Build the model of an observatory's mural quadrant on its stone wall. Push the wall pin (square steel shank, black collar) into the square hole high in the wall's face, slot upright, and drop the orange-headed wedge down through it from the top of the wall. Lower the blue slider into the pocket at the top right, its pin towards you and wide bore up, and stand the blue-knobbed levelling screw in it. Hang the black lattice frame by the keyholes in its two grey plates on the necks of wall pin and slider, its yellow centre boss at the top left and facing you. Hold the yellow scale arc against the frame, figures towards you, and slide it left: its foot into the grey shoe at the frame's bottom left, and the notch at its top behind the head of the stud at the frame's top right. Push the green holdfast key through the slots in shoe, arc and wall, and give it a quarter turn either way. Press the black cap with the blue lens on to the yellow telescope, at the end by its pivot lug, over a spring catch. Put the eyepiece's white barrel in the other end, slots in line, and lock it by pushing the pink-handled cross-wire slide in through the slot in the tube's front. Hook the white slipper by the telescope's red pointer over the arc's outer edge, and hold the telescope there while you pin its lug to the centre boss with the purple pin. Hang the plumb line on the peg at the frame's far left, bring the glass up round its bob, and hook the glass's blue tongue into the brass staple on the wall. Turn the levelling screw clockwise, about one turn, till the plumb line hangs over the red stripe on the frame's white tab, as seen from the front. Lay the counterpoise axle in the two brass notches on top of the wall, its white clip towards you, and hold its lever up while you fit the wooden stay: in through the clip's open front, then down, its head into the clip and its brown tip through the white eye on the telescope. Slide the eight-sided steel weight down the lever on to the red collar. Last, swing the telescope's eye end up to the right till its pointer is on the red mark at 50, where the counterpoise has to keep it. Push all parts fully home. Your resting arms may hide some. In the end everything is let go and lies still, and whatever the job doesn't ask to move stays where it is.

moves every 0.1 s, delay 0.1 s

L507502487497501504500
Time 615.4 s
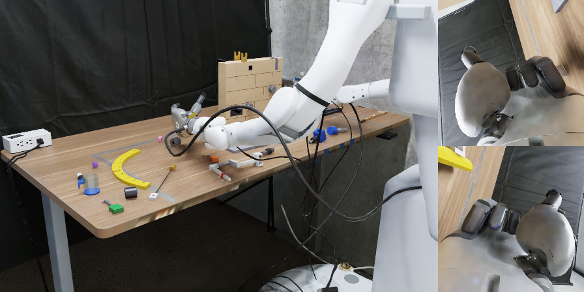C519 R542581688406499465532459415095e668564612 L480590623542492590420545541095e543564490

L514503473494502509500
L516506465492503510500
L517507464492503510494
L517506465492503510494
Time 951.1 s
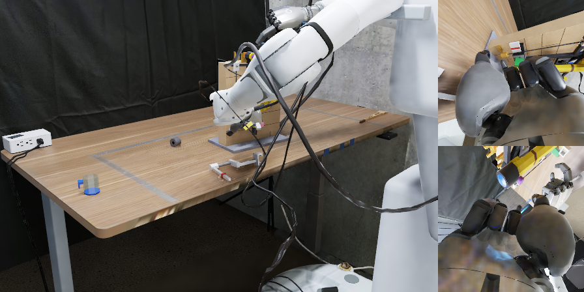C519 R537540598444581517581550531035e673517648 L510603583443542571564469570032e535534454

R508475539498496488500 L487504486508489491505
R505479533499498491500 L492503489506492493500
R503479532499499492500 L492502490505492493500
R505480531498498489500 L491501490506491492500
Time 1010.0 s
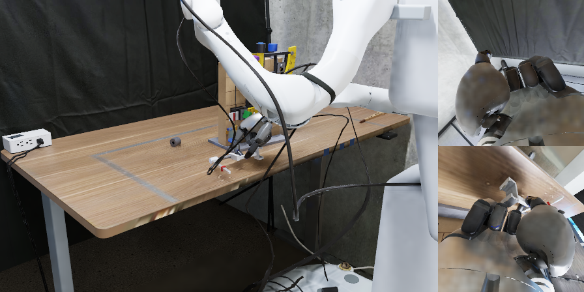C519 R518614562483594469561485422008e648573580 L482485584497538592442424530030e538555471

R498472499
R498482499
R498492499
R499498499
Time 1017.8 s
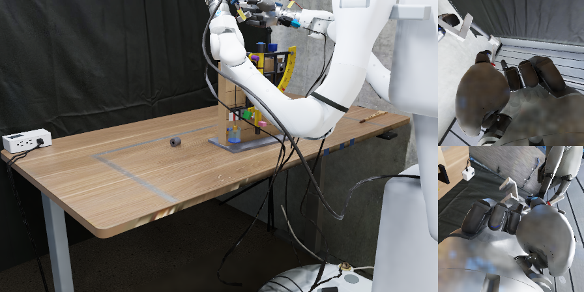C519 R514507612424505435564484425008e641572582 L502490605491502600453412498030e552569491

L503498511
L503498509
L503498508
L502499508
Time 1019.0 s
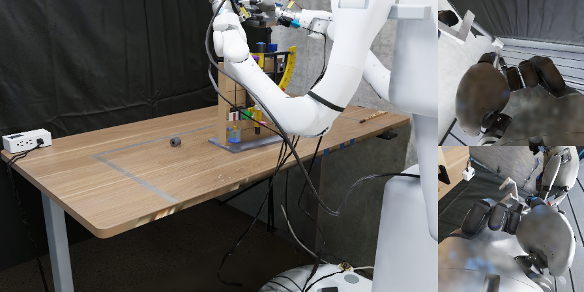C519 R514507612424505435564484425007e642572582 L503488610491502600452412497006e551569495

L503500501
L503500501
L503500501
L502500501
L502500501
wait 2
R500500500500500500523
R500500500500500500523
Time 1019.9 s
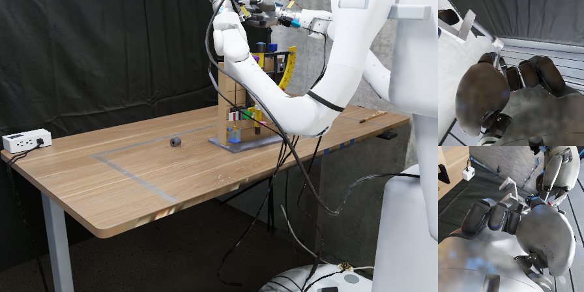C519 R514507612424505435564484425010e642572582 L503488610491502600453412498006e551569495

R500500500500500500514
hold
hold
hold
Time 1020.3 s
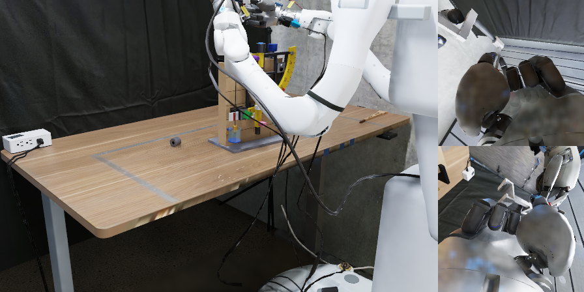C519 R514507612424505435564484425024e642572582 L504488610492503600453412498006e551569495

hold
R508500507
R514499512
R515500514
R509503508
R507504507
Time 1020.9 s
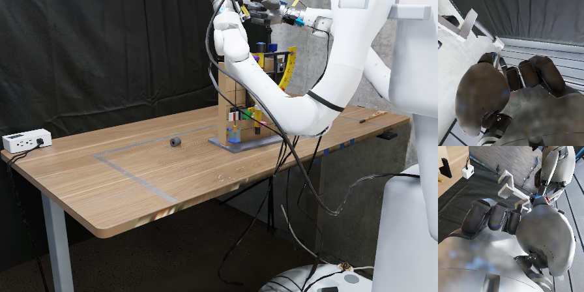C519 R519505616424504435564485424025e643572583 L504488610492503600453412498006e551569495

R507504506
R507504507
R507503506
R506503505
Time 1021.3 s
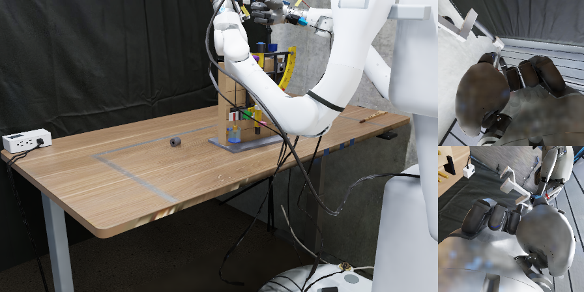C519 R521505618424504435564485424025e645572584 L504488610492503600453412498006e551569495

R506503505
R506504505
R504504504
R502504502
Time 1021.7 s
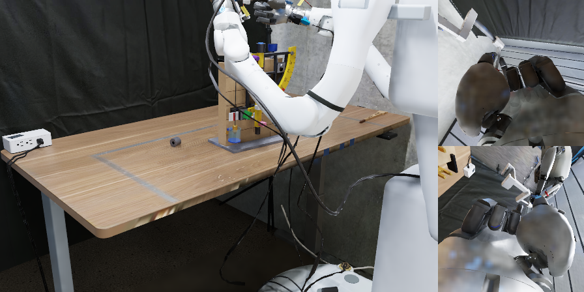C519 R523505620424504435564485424025e646572584 L504488610492503600453412498006e551569495

R500504500
R500504500
R500504500
R500503500
hold
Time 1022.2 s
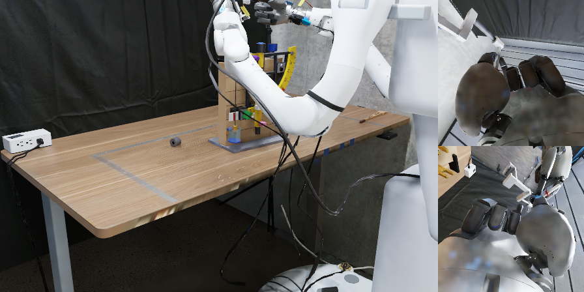C519 R523506620424505435564485425025e646572585 L504488610492503600453412498006e551569495

hold
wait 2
R511508507503500497500
R521516514506499494500
R527519520507500493500
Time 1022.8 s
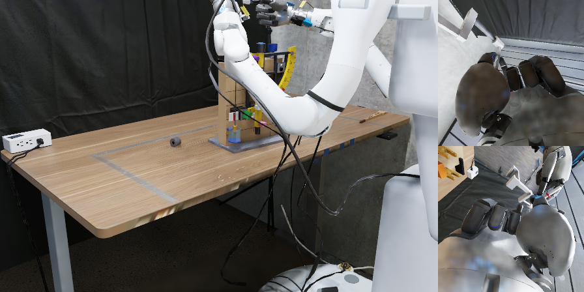C519 R527510622426510434564485425025e649573586 L504488610492503600453412498005e551569495

R519511514505501496500
R519512513505501496500
R523515514506499494500
R527519520507500493500
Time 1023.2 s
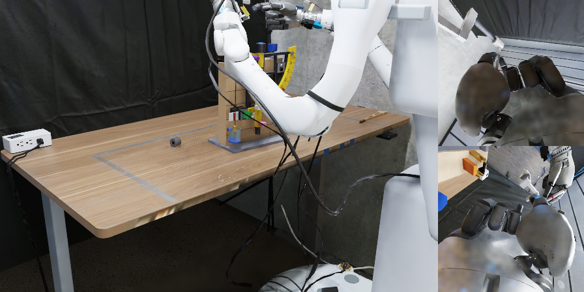C519 R536516627427521435564485424025e657573591 L504488610492503600453412498005e551569495

R518511514505501496500
R518512513505500495500 L501505502497502497497
R523516513506499494500 L501509504494504494497
R528518520507500493500 L502511505492506493497
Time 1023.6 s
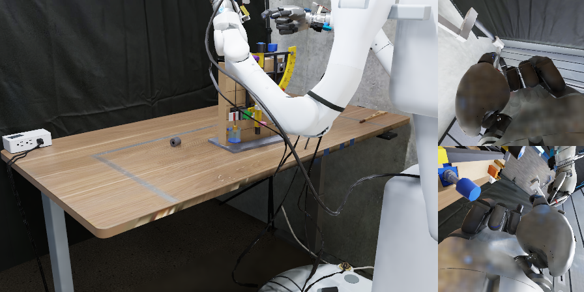C519 R546523633431534436563487424025e666571595 L504491612496509600447415505005e551569494

R518513514505501495500 L503506503495504495497
R518513514505501496500 L502506503495503495498
R523516514506499494500 L503509505493505494498
R527520519507500493500e528491510 L503510506492506493498
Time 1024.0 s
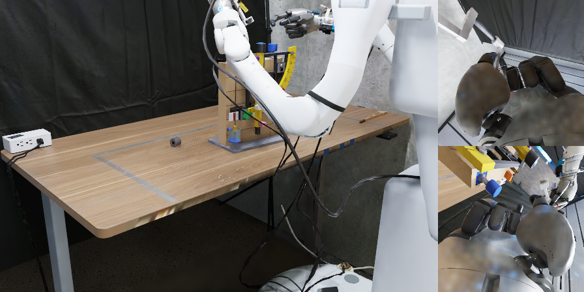C519 R553528637434542438563487423025e673570598 L504494613502516599442420515005e551568493

R518512514505501496500e520493506 L502505503495504496498
R518515513505500495500 L503505503496504496498
R523517514506499494500 L503508505494505494498
R527520519507500493500 L503509506492506493498
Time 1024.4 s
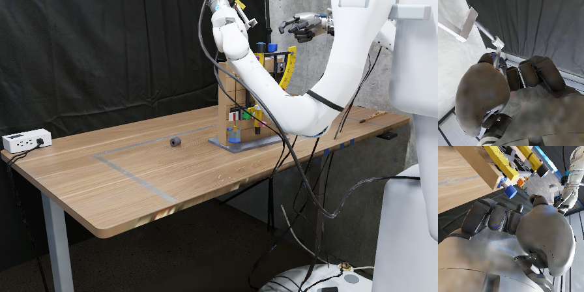C519 R563535644438554442563490423025e682566600 L505499615512526596435429527005e549568492

R518513513504500495500 L502504503495504496498
R518514513504500495500 L502503503495503496498
R523516515506500494500 L503507505494505493498
R528520519507500493500 L503508505493506493498
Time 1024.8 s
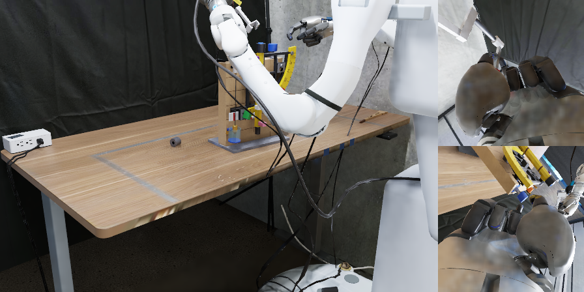C519 R570540648443561446563490423025e687564601 L505502617519531593432436536005e548567491

R518514513505500495500 L502504503495504496498
R518514513505500495500 L501504503495504496498
R523516514506500494500 L503506505494505494498
R527520519507500493500 L502508506493505493498
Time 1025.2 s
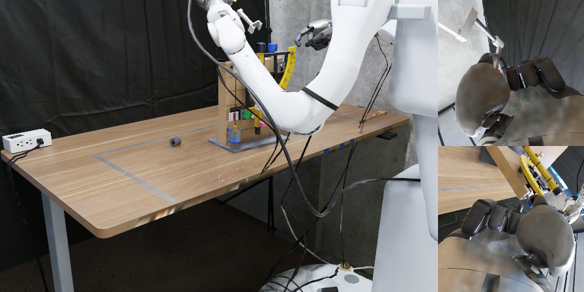C519 R580547654449571451563492422025e693561602 L506506619530538588429447547005e545566492

R518514513504500495500 L502504504495504496498
R518514513504500495500 L503504504495504496498
R523516514506499494500 L503508506493505494498
R527520518507500493500e518487502 L503509506492506493498
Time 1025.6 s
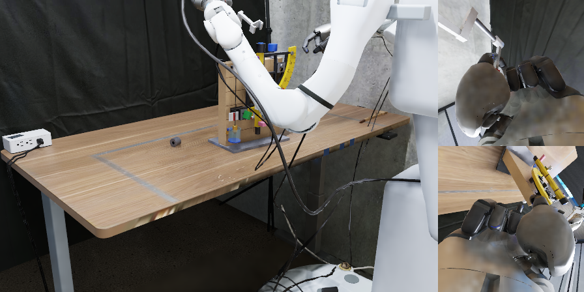C519 R587553659455577455563492423025e697558602 L506509620537542583428457554005e543565493

R518513512505500495500e515489502 L503505505495504496498
R518514513505500495500 L502505505496504496498
R522516515506500495500 L503508506494506493498
R527520518506500493500 L502510507492506492498
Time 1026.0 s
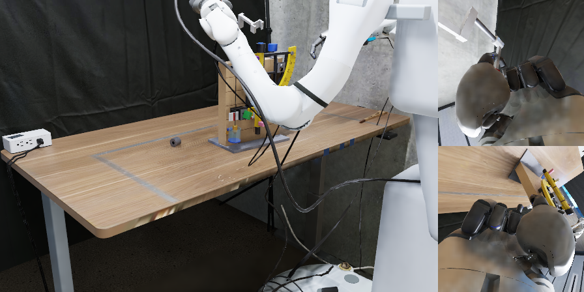C519 R595559665461584462563494422025e702554603 L507512622546545576429468562005e540563494

R519513511504500495500e512489502 L502505505495504496498
R518513512505500495500e513488502 L503505505495504496498
R522517515506500494500 L504508505493506494498
R527520518507500493500 L503509506492506493498
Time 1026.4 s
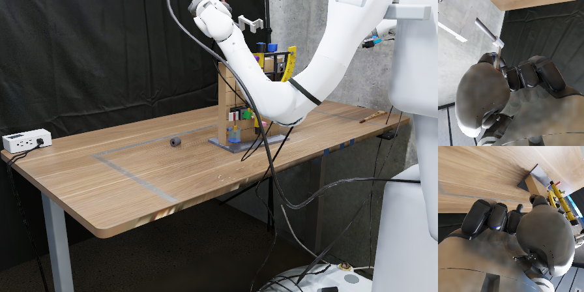C519 R604565670469590468563494422025e706551603 L507516624555548569431480569005e536561496

R518512512505500496500 L501505505495504495498
R518512512504500496500 L502505505496504495498
R522517515506499494500 L503509506494506494498
R527520518507499493500e509488503 L503511507492506493498
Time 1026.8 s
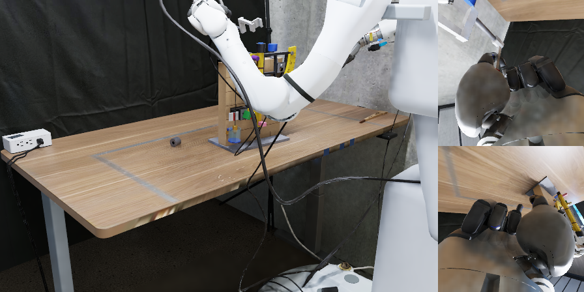C519 R614573676478595476563496423025e708548604 L507520626565548560435494575005e533559499

R518513511504500495500e508490502 L502506505495504495498
R518513512504500495500 L503507504497503497498
R522516514506499495500 L503512504496504497498
R526518518507500494500 L503516504495504496498
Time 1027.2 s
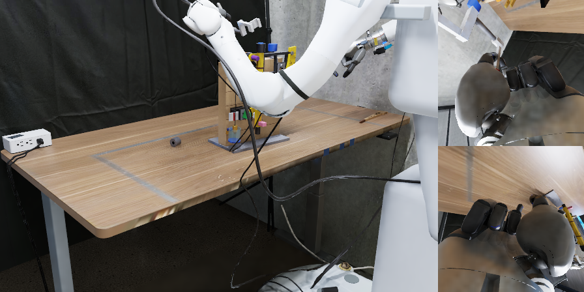C519 R621578680485597482564496423025e710545605 L508524627569547554438502578005e531557501

R517511512505501496500 L502509503497503497498
R516511512505500496500 L502509501
R521515515507499495500 L502512501
R526519518507500494500 L502516501
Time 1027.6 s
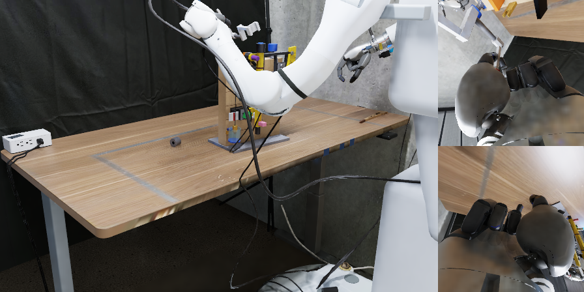C519 R630584686493599490564497423025e711544605 L508528627572547552439505579005e531557502

R516511511504500496500 L502512501
R516511511504499496505 L503512501
R521515515507499495505 L503513501
R526518518507500494500 L503517501
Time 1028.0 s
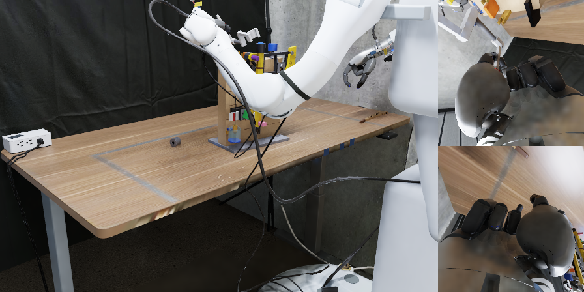C519 R640592692502600499564498424029e711543606 L508533628572547552439505579005e532558501

R515510511504500497500 L502512501
R516511512504500496500 L502506500
R520514516507499495500 L502501500
R523516517507499494500 L502500501
